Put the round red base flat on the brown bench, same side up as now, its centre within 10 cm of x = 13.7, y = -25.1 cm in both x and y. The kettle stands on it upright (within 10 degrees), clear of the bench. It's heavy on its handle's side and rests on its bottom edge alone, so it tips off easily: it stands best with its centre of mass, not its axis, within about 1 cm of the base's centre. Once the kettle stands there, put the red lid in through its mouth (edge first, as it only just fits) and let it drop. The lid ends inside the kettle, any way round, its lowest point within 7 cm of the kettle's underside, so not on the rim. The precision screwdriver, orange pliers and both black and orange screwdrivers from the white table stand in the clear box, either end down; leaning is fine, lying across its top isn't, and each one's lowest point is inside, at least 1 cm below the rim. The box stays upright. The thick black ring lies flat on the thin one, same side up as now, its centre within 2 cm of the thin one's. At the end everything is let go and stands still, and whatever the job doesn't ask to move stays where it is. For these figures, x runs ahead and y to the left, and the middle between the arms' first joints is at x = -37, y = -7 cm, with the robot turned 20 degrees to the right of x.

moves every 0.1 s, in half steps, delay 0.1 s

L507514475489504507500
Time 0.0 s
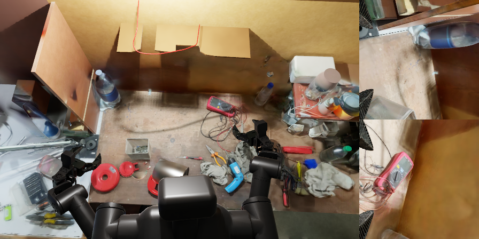C570 R585819371474557578595501531095e579781240 L398822333530557576594497465095e436780220

L514530451478510511500
L519536440474514513494e460472445
L519536440474514515494e451466442
L520538434472514517485
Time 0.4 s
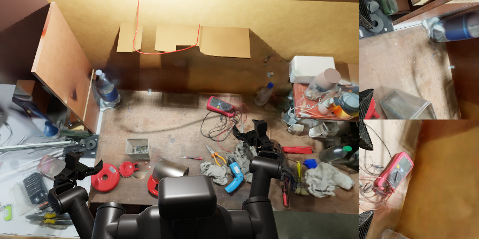C570 R585819371474557578595501531095e579781240 L401827325529570565591499460094e433777214

L522538436474514515487
L526534439478512511487
L524534438483508508492e483470458
L524532438485506506495e485468454
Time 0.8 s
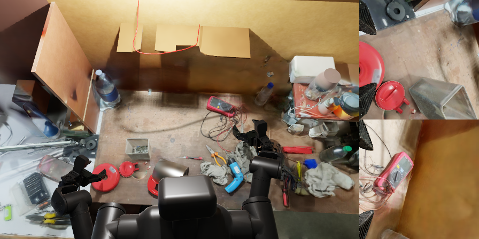C570 R585819371474557578595501531095e579781240 L405835311526583550588501452077e428771205

L520534432485506506500
L524534436487506506500
L524536438489506507500
L517520462494504503500
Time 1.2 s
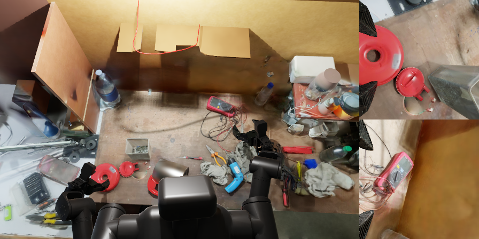C570 R585819371474557578595501531095e579781240 L408841300524588542586501449075e427766198

L514524469494502501500e488480482
L515528474494502503500e484480486
L516532468492504503500
L510518481
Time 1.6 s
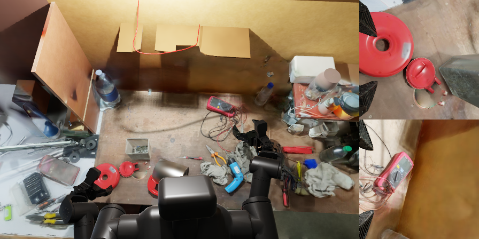C570 R585819371474557578595501531095e579781240 L411846294522590537585500448075e426763195

L507518495
L505522505
L505522507e487500508
L505516507e485498506
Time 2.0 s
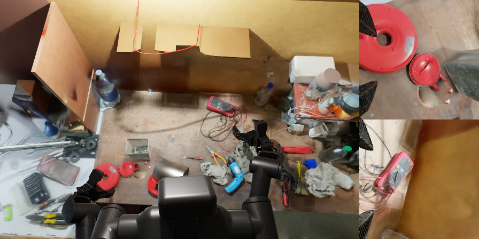C570 R585819371474557578595501531095e579781240 L413850293522590536585500447075e426763195

L504514500
L504514500
L503512504
L503512506
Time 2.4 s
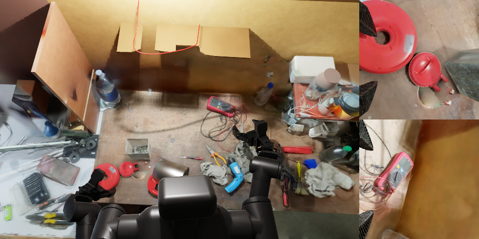C570 R585819371474557578595501531095e579781240 L413853293522591536585500447075e425763196

L502510504
L500504502
Le490496501
Le490496501
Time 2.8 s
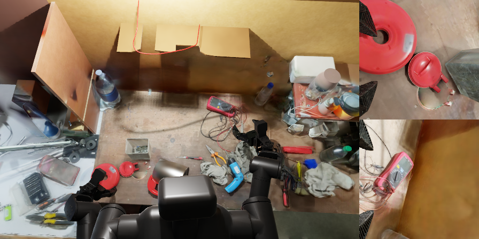C570 R585819371474557578595501531095e579781240 L414854294522590536585500447075e425764196

hold
hold
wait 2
L505516507
L510532513
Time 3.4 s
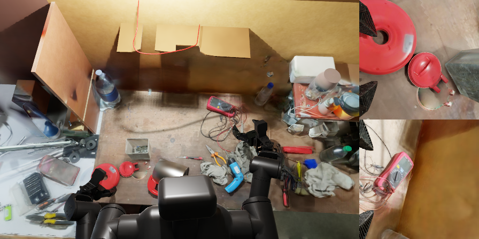C570 R585819371474557578595501531095e579781240 L414855294522591536585500447075e424764197

L510534515
L508528513
L507520511
L505516509
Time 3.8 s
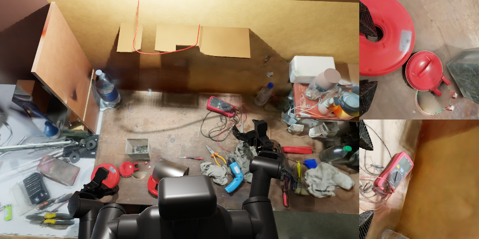C570 R585819371474557578595501531095e579781240 L416861296522591536585500447075e424766200

L503508506500500500460
L502504502500500500460
L500502500500500500460
L500502500500500500460
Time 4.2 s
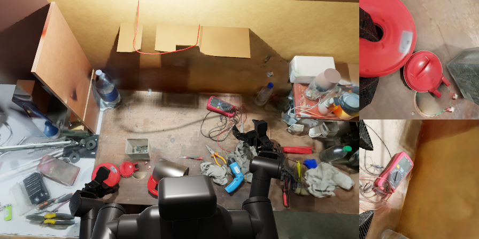C570 R585819371474557578595501531095e579781240 L416862297522591536585500447061e424767201

L500502500500500500460
L500502500500500500460
L500454500
L500406500
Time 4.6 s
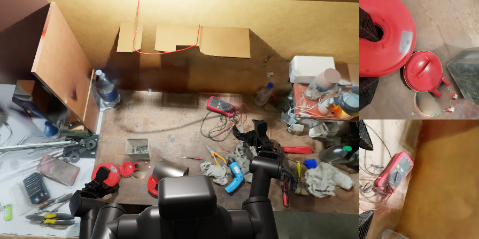C570 R585819371474557578595501531095e579781240 L416861297523591535585500447061e424767201

L497426506
L496476502
L498498496
hold
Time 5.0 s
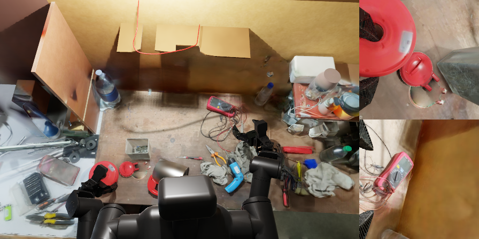C570 R585819371474557578595501531095e579781240 L416851297522591536585500447061e423764198

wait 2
L508464533502500500490
L514432566504500500490
L519412595510504501490
L519412593510504501490
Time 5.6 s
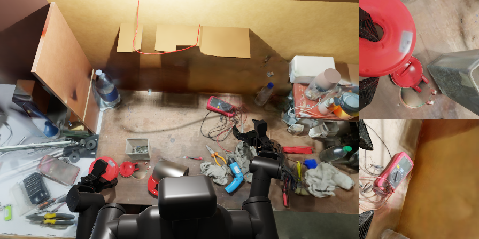C570 R585819371474557578595501531095e579781240 L418843304522590536585500447061e420766203

L521414591510502501490
L521414591510502501490
L528420588510502501490
L532426588512502503490
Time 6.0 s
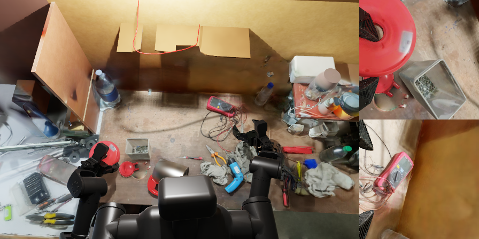C570 R585819371474557578595501531095e579781240 L421826321522589541585504447061e414769217

L535442577512502501490
L534454567510502499490
L537466559510502499490
L539468559510502501490
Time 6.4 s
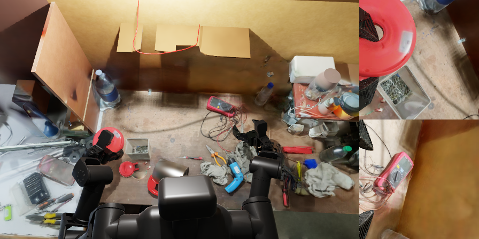C570 R585819371474557578595501531095e579781240 L428816335522586546584508447061e412771231

L544476556510500499490
L545478558510500499490e537524547
L552488553510500499490e545526542
L558492551510500497490
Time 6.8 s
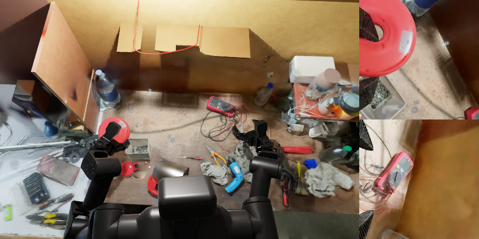C570 R585819371474557578595501531095e579781240 L436812346521583552584512448061e416774240

L557496547510500497490
L557498547512500497490
L561504544510502497490
L561506542508500499490
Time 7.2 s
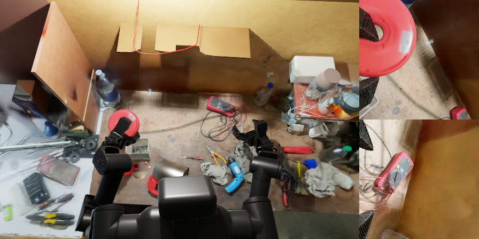C570 R585819371474557578595501531095e579781240 L448811356522578559585515449061e425779245

L562508540508500499490e560518517
L564512538508502497490e561516513
L565520532
L563522530
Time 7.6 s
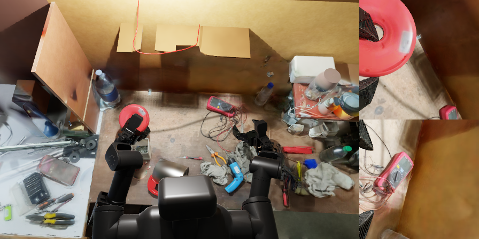C570 R585819371474557578595501531095e579781240 L460814363522574563585517450061e436782249

L563522528
L564526524
L562532520496500498490
L563536516494500497490e525496529
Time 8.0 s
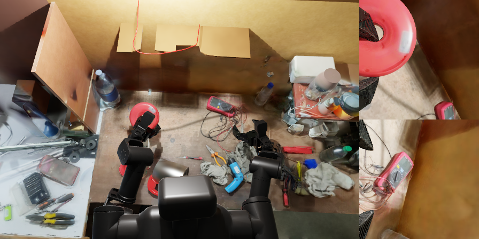C570 R585819371474557578595501531095e579781240 L472819368523575563585516450061e445782253

L559538513492500499490e518494534
L553540509490502501490
L556542505488502501490
L554544501486500500490
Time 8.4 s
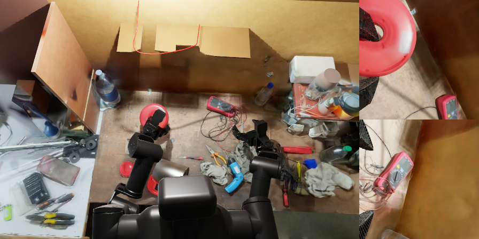C570 R585819371474557578595501531095e579781240 L483828370523578557585512449061e451781259

L553546498484500500490
L551548496484502500490e511486544
L547546498484502500490
L542546499484500502490
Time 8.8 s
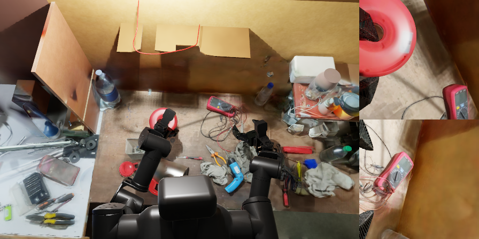C570 R585819371474557578595501531095e579781240 L494839368524585547585505447061e456779266

L542546499486500502490
L542546499486502502490
L524526503492502501490
L511524507496500502490
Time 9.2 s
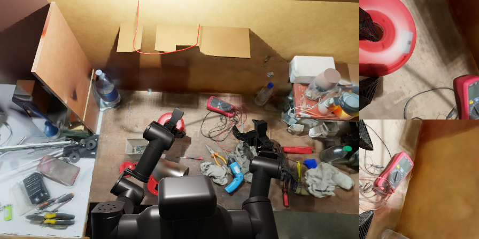C570 R585819371474557578595501531095e579781240 L503849367524590537585499447061e456775275

L516536504496500500490
L512540499494500501490
L508520501
L501514506
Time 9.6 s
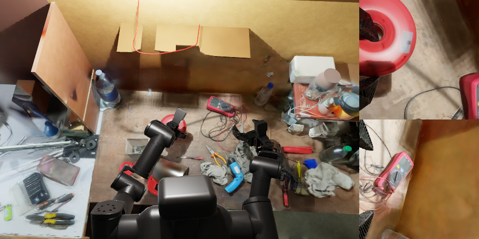C570 R585819371474557578595501531095e579781240 L506855367524591534585497447061e456773279

L502518504
L500522500e486492512
L502516500e482492514
L491514507
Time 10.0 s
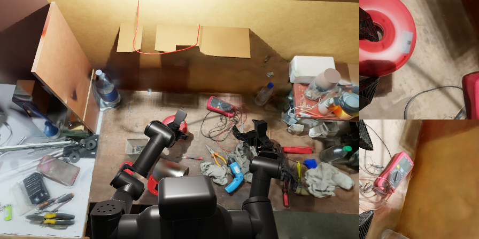C570 R585819371474557578595501531095e579781240 L507859367525591534585497447061e455772281

L495512505
L498512502
L502512502
L502508502e488492513
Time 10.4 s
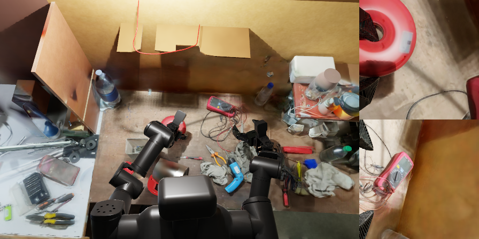C570 R585819371474557578595501531095e579781240 L506862367524591534585498447061e454771282

Le486492512
L494502501
hold
hold
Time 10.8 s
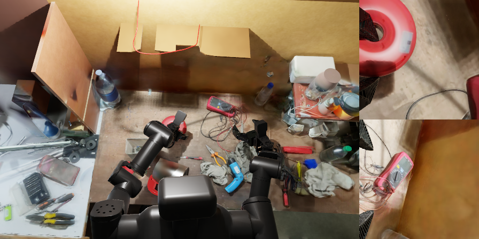C570 R585819371474557578595501531095e579781240 L507862367524591534585498447061e453770283

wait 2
L498500502500500500514
L498500502500500500512
L498500502500500500510
L500500500500500500505
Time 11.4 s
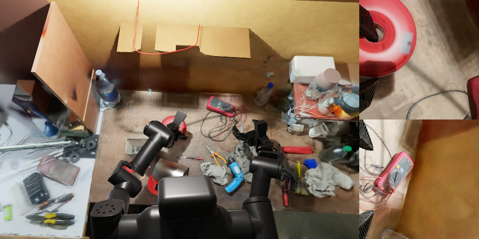C570 R585819371474557578595501531095e579781240 L506862367524591534585498447070e452770283

L495476491e472498501
L488454482e456502495
L476424481
L480406469
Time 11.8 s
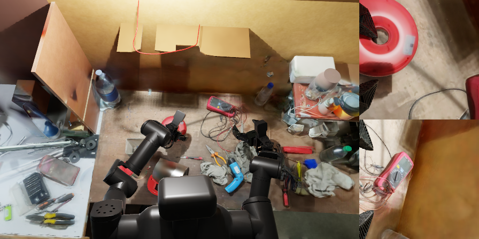C570 R585819371474557578595501531095e579781240 L504856364523591534585498447071e448770283

L488440482
L498480498
hold
hold
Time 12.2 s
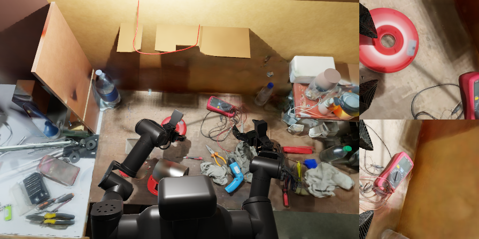C570 R585819371474557578595501531095e579781240 L502846361524591534585498447071e442772279

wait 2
L493476475509510491500
L486452450520518484500
L478450435524522483500
L485450428523524481500
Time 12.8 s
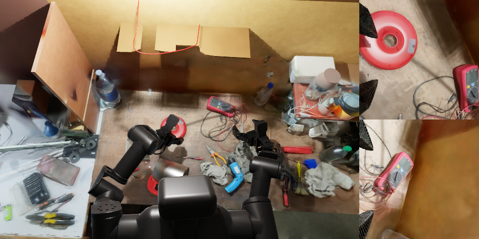C570 R585819371474557578595501531095e579781240 L500839356534585541580497440071e431773271

L481452427520524482500
L481454427520522484500
L478464433518522488500
L478474433513522490500
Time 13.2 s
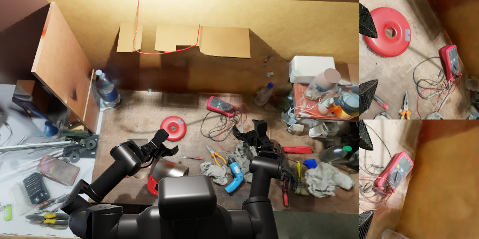C570 R585819371474557578595501531095e579781240 L497829343551572546569498427071e409768255

L474482436513522494493
L472486434513522495493
L470490434510522497489
L470496434508524499492
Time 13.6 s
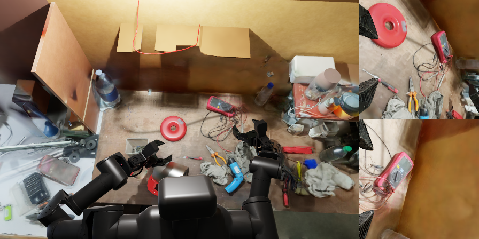C570 R585819371474557578595501531095e579781240 L492823331562564545556503417066e394756245

L466500435508524503489
L464504435507522505492
L468508434507524505488
L468512434505524505491
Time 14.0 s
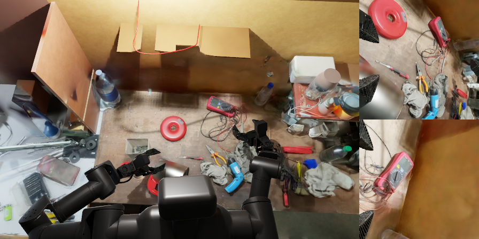C570 R585819371474557578595501531095e579781240 L485822319569562538541510409055e385743240

L464518435505524505489
L466520435507524505492
L468524436508524503491
L470526436508526501494
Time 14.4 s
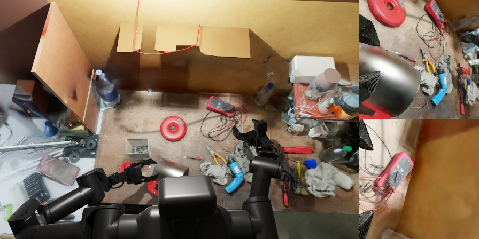C570 R585819371474557578595501531095e579781240 L479824306573561529524518404044e381733239

L470534436508526499494
L473536438508526497500
L477540439508526497500
L483540443509526495500
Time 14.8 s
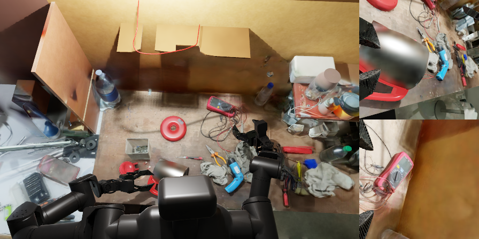C570 R585819371474557578595501531095e579781240 L474830294579558519504525403038e381733237

L487544444509526495500e521548480
L488546450511524493500e525556481
L493528473505512495500
L498528480502508498500
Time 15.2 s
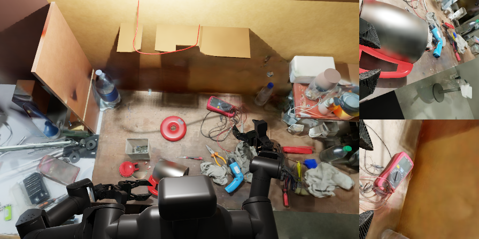C570 R585819371474557578595501531095e579781240 L472838282584554507488532406037e385742235

L505528476506514497500
L505532474504514497500
L501518490504506498500
L508514499
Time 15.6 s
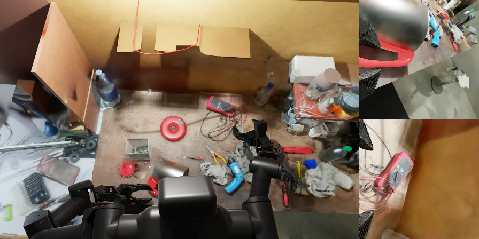C570 R585819371474557578595501531095e579781240 L473843278585552502481536408037e388747234

L514516498
L516516498
L512514499
L510512501
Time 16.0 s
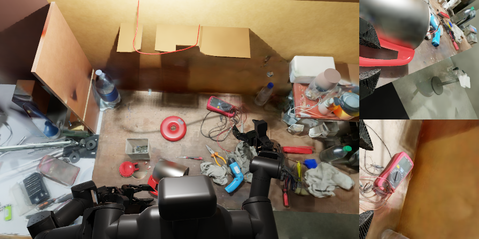C570 R585819371474557578595501531095e579781240 L475845277586552503481536409037e390750234

L508510501
L508510499
L508512499500502500500
L506508499
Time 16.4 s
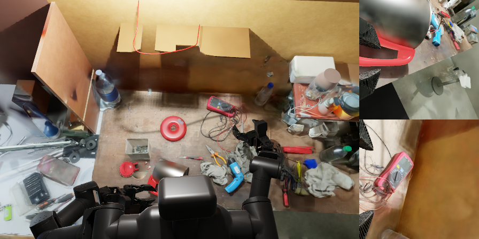C570 R585819371474557578595501531095e579781240 L477847277586552503481536409037e391752234

L504504500
hold
hold
hold
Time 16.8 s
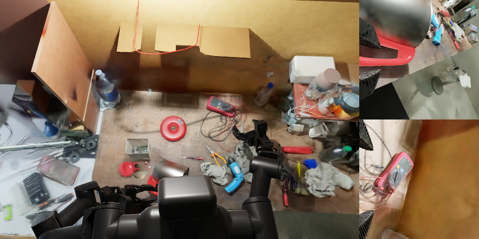C570 R585819371474557578595501531095e579781240 L477848278586552502481536409037e392754234

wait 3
L516518500
L534536500
L544540501
L542540503
L530530504
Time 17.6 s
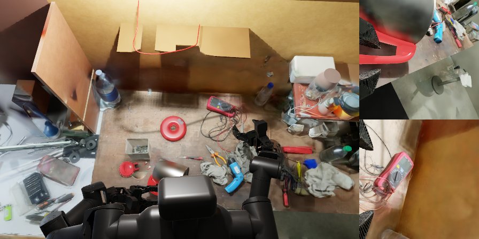C570 R585819371474557578595501531095e579781240 L484855277586552502480536409037e397759235

L520518502
L508510503500500500464
L504504502500500500464
L500500502500500500473
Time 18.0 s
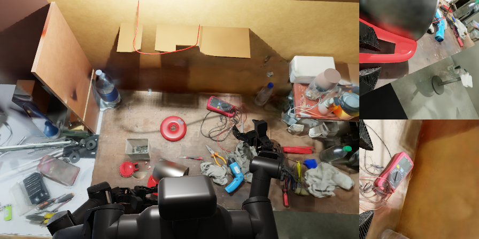C570 R585819371474557578595501531095e579781240 L488858277586552502480536409022e401763235

L500500500500500500486
L500500500500500502486
L500500500500500502486
L495476507
